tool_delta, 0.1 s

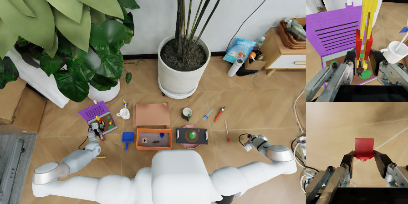R 798 1421 309, 39 87 30, -61 0 79, 37. L -444 1269 414, -10 53 84, 99 -1 12, 22. Camera 1506, -2 91 41, 100 2 0

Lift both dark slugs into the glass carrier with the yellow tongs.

R500500500500500500463 L488469498508500495493
